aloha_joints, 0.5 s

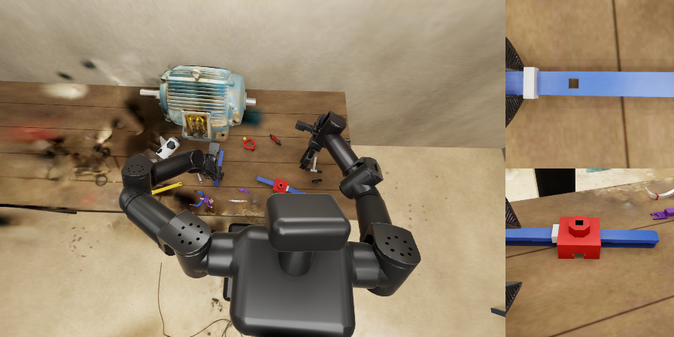R joints -56 -12 58 -39 17 36 102, 407 -138 116, -58 29 -76, 75 -19 -64, 49. L joints -64 58 -104 -90 119 36 37, 327 307 16, 0 0 -100, -6 -100 0, 21. Camera 50 92 1179, 29 2 -96, 8 -100 0
[-1.122, 1.020, -1.821, -1.578, 2.085, 0.625, 0.645, 0.21, -0.982, -0.211, 1.020, -0.678, 0.291, 0.629, 1.789, 0.48]

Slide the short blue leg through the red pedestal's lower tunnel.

[-1.131, 1.040, -1.817, -1.608, 2.093, 0.629, 0.660, 0.00, -0.982, -0.211, 1.020, -0.678, 0.291, 0.629, 1.789, 0.49]
